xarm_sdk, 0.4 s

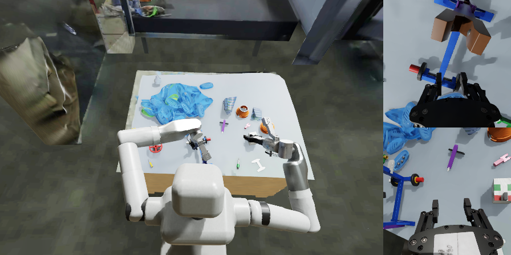R 441 -301 220, 62 43 -65, 31 -90 -30, 40. L 415 -18 121, 10 -14 -98, -48 86 -17, 30. Camera -122 19 1243, 51 1 -86, 3 -100 1
right.set_servo_cartesian([441.4, -301.2, 220.5, -155.0, -44.0, 1.1])
right.set_gripper_position(487)
left.set_servo_cartesian([414.7, -17.6, 121.3, -170.1, 1.3, -150.7])
left.set_gripper_position(366)

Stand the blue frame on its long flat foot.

right.set_servo_cartesian([437.9, -314.5, 231.9, -167.2, -47.9, 15.0])
left.set_servo_cartesian([411.5, -30.3, 116.8, -174.4, 8.8, -159.2])
left.set_gripper_position(370)
